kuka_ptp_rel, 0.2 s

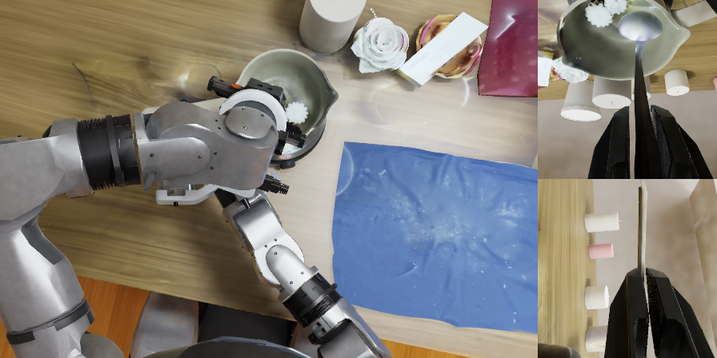R joints -29 3 46 17 -73 9 -8, 313 134 122, 73 68 4, 2 -8 100, 3. L joints -111 53 -89 -11 26 -19 -67, 331 42 199, 57 -7 -82, 12 99 0, 13. Camera 141 33 870, 14 -2 -99, 21 -98 5

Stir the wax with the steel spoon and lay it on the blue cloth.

R: GRIP(0.0)
L: PTP_REL {A1 -0.17, A2 -2.30, A3 -0.43, A4 5.76, A5 0.65, A6 -2.94, A7 1.98}
L: GRIP(0.0)
